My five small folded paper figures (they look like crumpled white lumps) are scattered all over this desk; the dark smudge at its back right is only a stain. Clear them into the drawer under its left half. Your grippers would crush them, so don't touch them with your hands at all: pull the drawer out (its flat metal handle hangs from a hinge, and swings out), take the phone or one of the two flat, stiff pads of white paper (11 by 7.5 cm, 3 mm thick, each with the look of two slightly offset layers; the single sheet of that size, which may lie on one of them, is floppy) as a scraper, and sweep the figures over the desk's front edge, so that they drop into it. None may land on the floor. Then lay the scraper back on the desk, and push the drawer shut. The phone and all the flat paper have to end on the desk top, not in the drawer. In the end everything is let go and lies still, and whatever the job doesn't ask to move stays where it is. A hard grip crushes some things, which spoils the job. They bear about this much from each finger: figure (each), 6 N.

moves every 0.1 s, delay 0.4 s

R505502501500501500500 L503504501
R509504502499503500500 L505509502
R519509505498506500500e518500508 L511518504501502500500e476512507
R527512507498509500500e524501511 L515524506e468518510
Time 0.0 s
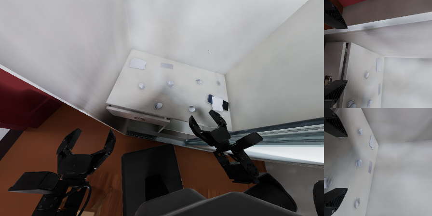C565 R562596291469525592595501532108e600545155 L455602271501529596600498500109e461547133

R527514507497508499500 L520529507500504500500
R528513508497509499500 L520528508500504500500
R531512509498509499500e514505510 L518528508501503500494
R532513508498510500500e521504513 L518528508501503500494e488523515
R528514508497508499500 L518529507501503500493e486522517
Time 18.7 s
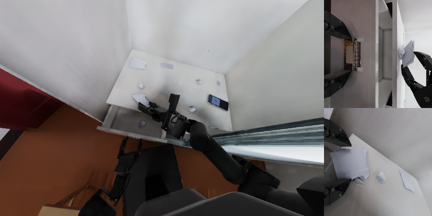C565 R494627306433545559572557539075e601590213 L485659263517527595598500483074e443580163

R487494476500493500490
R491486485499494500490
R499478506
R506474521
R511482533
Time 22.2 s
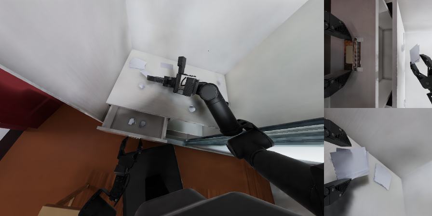C565 R503618349425545548566557550075e599585250 L485659263517527595598500483074e443580163

R487520478
R483520471
R482515469
R481507467
R481502466499498500490
R481500465499495500490
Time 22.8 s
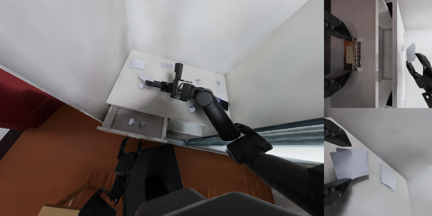C565 R500624343425545548566556550075e599587246 L485659263517527595598500483074e443580163

R482499466500493500490
R484500466500493500490
R486500465500493500490
R487501464500493500490
R487501464500493500490
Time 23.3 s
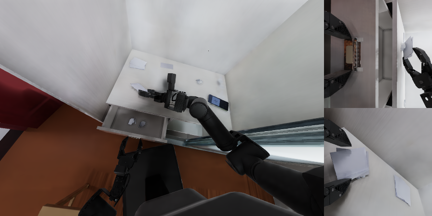C565 R491627327423546545564557552075e598590238 L485659263517527595598500483074e443580163

R488501463500492500490
R489500463499492500490
R491500463499492500490
R491500463500492500490
R493499463500493500490e505500488
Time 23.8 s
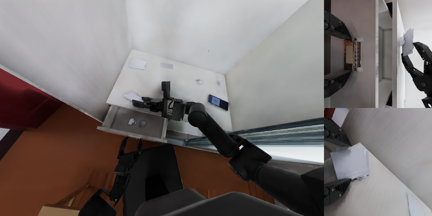C565 R484627311418546535557556560075e600590233 L485659263517527595598500483074e443580163

R494497463500493500490e505500487
R504485481500498501490
R513475499500503501490
R523478513500507500490
R528485515500509500490
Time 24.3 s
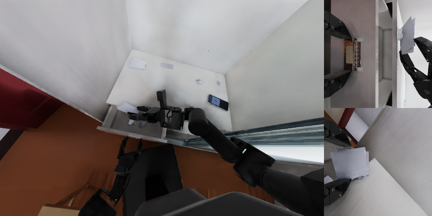C565 R480627293414546524549556567075e603589229 L485659263517527595598500483074e443580163

R532494516500510499490
R533498516500510500490
R533500517500510500490
R533501516500510500490
R533500516500510500490
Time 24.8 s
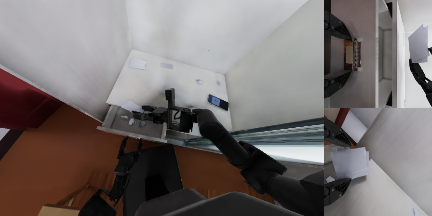C565 R488619294416545530554557562075e608587224 L485659263517527595598500483074e443580163

R533501516500510499490
R533500517500511499490
R533500516500511500490e504495481
R533500516500511500490
R532500517500511500490
